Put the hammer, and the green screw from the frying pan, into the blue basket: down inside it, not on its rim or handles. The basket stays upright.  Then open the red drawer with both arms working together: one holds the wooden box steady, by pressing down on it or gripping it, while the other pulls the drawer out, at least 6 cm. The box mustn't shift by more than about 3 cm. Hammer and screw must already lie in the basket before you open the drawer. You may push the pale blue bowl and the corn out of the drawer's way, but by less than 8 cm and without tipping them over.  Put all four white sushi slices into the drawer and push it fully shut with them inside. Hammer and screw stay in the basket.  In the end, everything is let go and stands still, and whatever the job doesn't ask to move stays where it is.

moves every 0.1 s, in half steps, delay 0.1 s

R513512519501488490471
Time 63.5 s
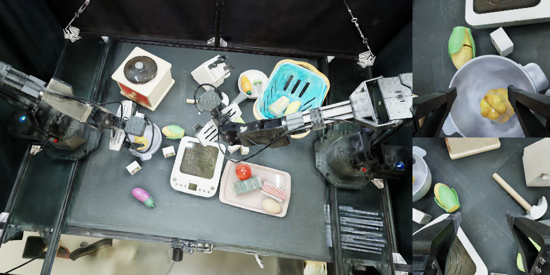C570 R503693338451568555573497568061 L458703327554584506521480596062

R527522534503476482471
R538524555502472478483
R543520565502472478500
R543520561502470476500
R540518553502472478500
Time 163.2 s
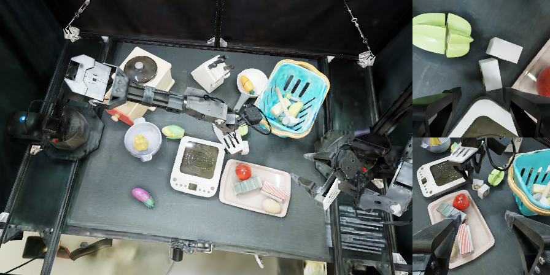C570 R568673295433551555564501577060 L526711322521598500458509590050

L504478498
L514470493499502492500
L525460484499502488500
L533460480499502486500
L537460479499502484500
L527468480499502488500
L521476484499502490500
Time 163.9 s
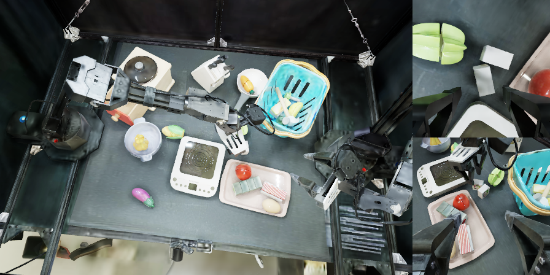C570 R568673295433551555564501577060 L529709321525597500459511591050

L517482487499500492500
L515484489499500492500
L515480489499500492500
L513482489499500492500
L513482491499500492500
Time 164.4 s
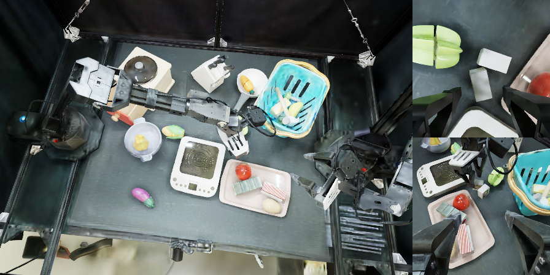C570 R568673295433551555564501577060 L530711321525597499459511591050

L511486491500500494500
L509486491
L509480491
L509476491500500494500
L509474491499500492500
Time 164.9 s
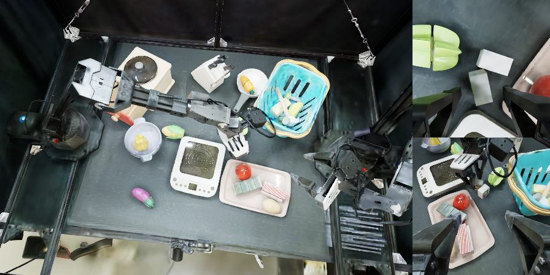C570 R568673295433551555564501577060 L531713321525597499459511591050

L509474491499500492500
L509472491500500494500
L505474492
L505474492
L507474491
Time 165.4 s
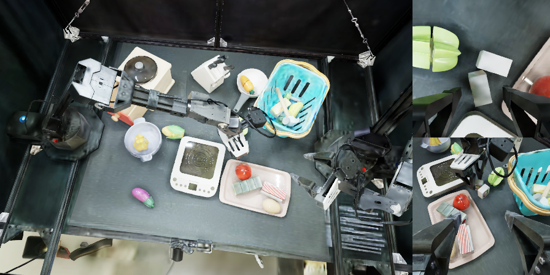C570 R568673295433551555564501577060 L531713321526597499459511591050

L507474491
L507474491
L507474491
L507474491500500494500
L508476493500502494500
L508478495
L506478498
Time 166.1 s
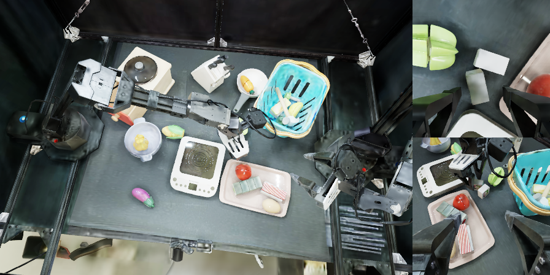C570 R568673295433551555564501577060 L531713320526597499459512591050

L506478500
L506478498
L506480498
L506480500
L506486500
L504492498
L504494500
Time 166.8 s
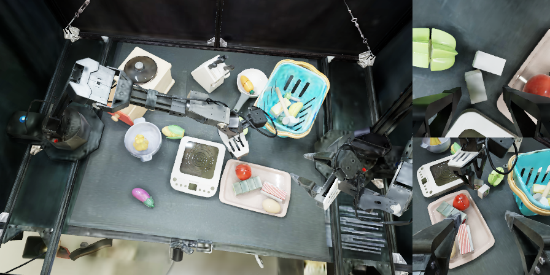C570 R568673295433551555564501577060 L531711320527596499460512591050

L502496500
L502496500
L502496500
L502496500
L502496500
L502496500
L502496500
L502496500
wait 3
L500506502
L498514504
L496514504
L492520507
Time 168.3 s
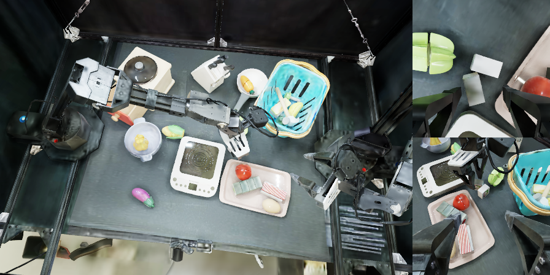C570 R568673295433551555564501577060 L533710319530595499461513591050

L488524507
L487530509
L487532509
L487534509500498506500
L487534509500498506500
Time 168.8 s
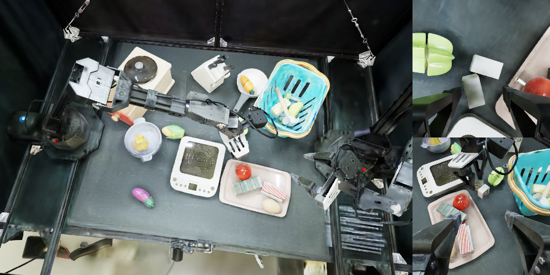C570 R568673295433551555564501577060 L533712319531595499461514591050

L487532511500498506500
L487528509500498506500
L487526511500498506500
L487526509501498508500
L487526509501498508500
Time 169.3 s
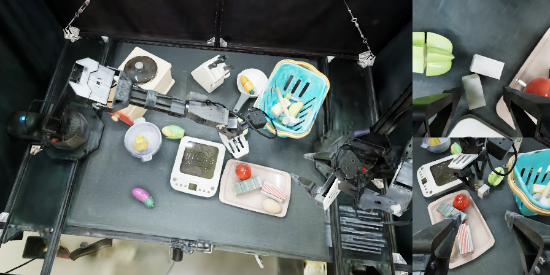C570 R568673295433551555564501577060 L533712319531595499461514591050

L487526511500498506500
L489524509500498506500
L489526511500498506500
L489524509500498506500
L487526509501498508500
L489524511500498506500
L489524509500498506500
L489524511500496506500
L489526511501496508500
L489524509500498506500
L489524509500498506500
L489524509500498506500
L489524509500498506500
L489524509500498506500
L489528509501498508500
L487532509501498512500
L489532511501498512500
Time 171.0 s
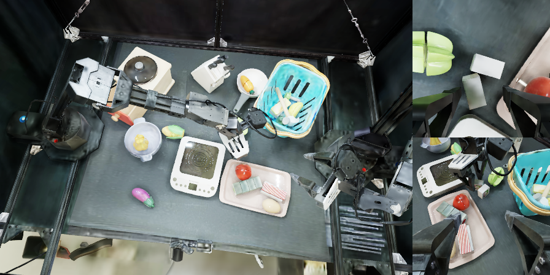C570 R568673295433551555564501577060 L532713319530595499461513591050

L491528511501496508500
L495524508500498506500
L495522508
L495522508500498506460
L493524509500496506460
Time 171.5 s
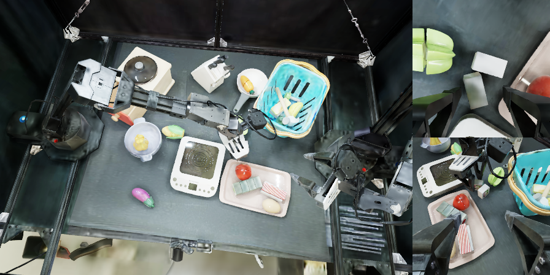C570 R568673295433551555564501577060 L532714319528596499461512591036

L493522509500498504465
L493524509500498506479
L493522509500498506480
L491524509500496506480
L493524509500496506490
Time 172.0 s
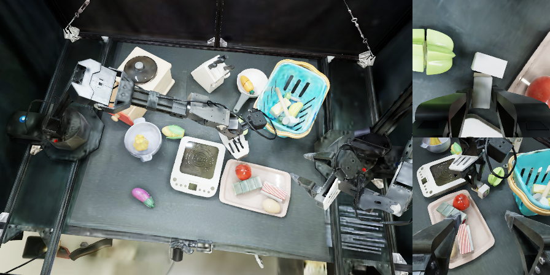C570 R568673295433551555564501577060 L532714320529596499461512591022

L493524509
L492524507
L492524507
L492522507
L492524507
L493524509500498506490
L492524507
L493524509500496506490
L492524507
L492524507
L492524507
L493524509500496506490
L492524507
L494496506
L496468504
L498442504
L500420504
L498408506498496500490
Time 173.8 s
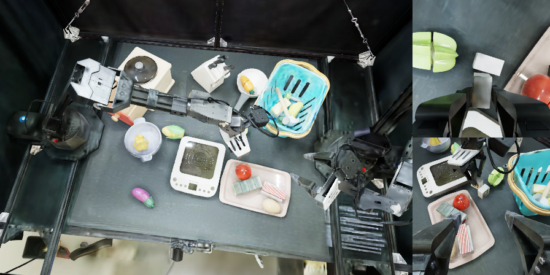C570 R568673295433551555564501577060 L532705320526596500461511591022

L494404506496494500490
L479396514494486500490
L465386519494482502490
L448410526494480502490
L436438531494482502490
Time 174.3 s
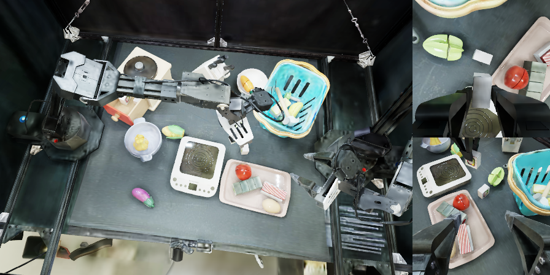C570 R568673295433551555564501577060 L528681321527596499455514588022

L426466531494482502490
L448490524496486504490
L443496522496488506490
L431502523496488506490
L420494530494484506490
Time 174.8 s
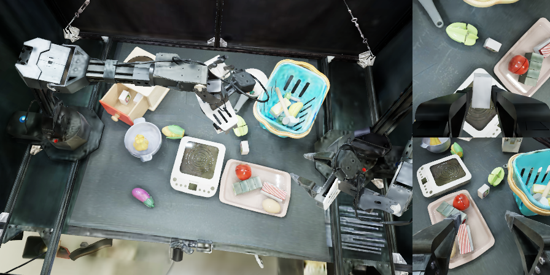C570 R568673295433551555564501577060 L515673324528596498448517584022

L442502526496486506490
L440510526496488506490
L430514527497486508490
L420508532494484506490
L442512526496488506490
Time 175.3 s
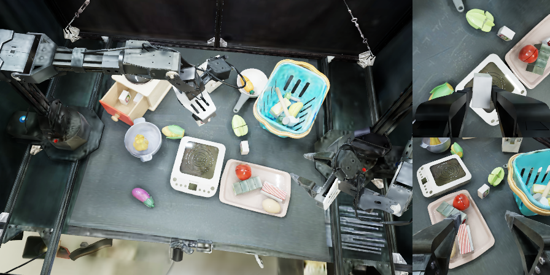C570 R568673295433551555564501577060 L501668329529596498442520579022

L442518526497488508490
L430524527495486508490
L418522532495484508490
L442522526497486508490
L442526524497486510490
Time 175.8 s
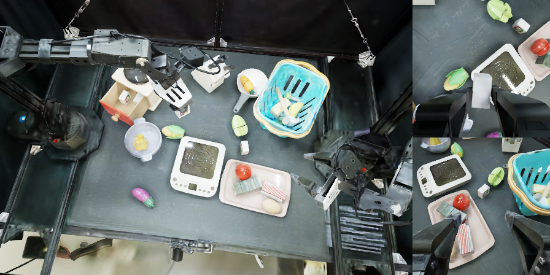C570 R568673295433551555564501577060 L487666334530595498437522574022

L432532527495486510490
L418532532493486511490
L442530526495488510490
L442534524495488510490
L430538525495488510490
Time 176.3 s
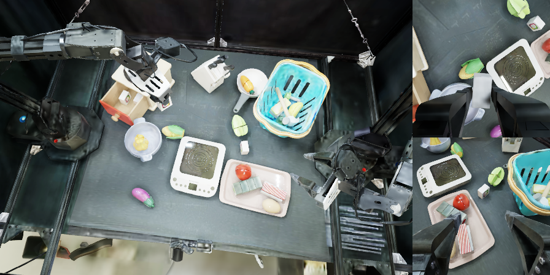C570 R568673295433551555564501577060 L474666338530595497432524569022

L420538532495486510490
L442536524495490510490
L441542522493490513490
L432546525493488513490
L420548530493484513490
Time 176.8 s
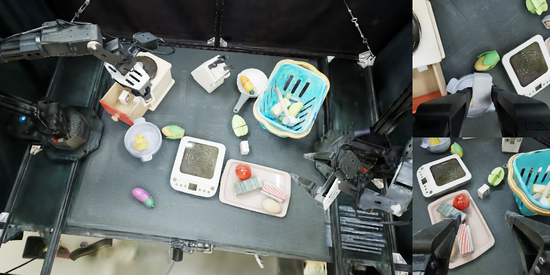C570 R568673295433551555564501577060 L460668343531595497427526563021

L443542522493490513490
L443548518491490513490
L435554521491488513490
L428554525491486511490
L445548518491488513490
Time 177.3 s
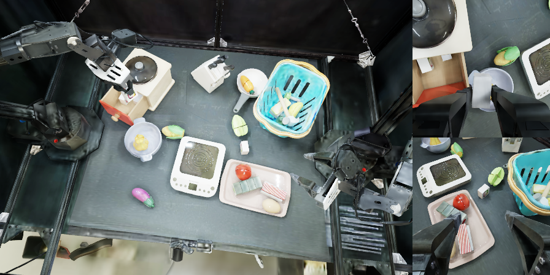C570 R568673295433551555564501577060 L447672349531595499423526558021

L455546513489490513490
L459548509489492513490
L461546513491490511490
L467544508489492511490
L472540506489492511490
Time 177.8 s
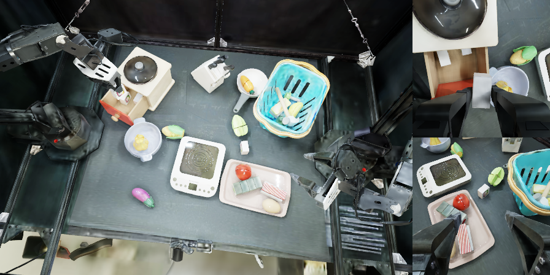C570 R568673295433551555564501577060 L439676352531595499420527554021

L478534504489494511490
L484536501491496511490
L488538499491498511490
L492540499491498509490
L492540501491496509490
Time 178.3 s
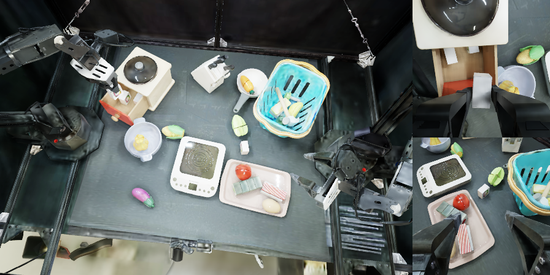C570 R568673295433551555564501577060 L436678353530595499419527553021

L490540501491496509490
L490538499491496511490
L492532499491498511490
L494528496491498509490
L494526496491498509490
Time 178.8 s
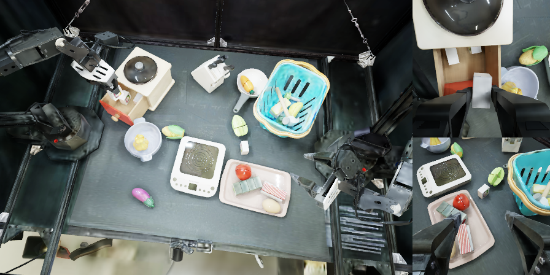C570 R568673295433551555564501577060 L436680353531595499419527552021

L494528496491496511490
L494528496491498511490
L494526496491498511490
L494526496491498509490
L494526496491496509490
L494526496491496511490
L494528498491498511490
L494526496491498511490
L494526496489498511490
L496526496489498509490
L494546494487496515490
L493566492484496521490
L499586490483496519490
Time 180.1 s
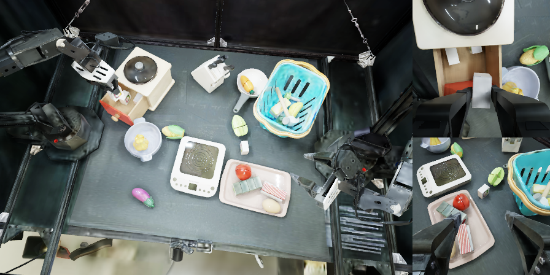C570 R568673295433551555564501577060 L436683353529596498418526551021

L505596486487498515490
L507596485491498513490
L505586486491498511490
L499576486491498511490
L495558488491498511490
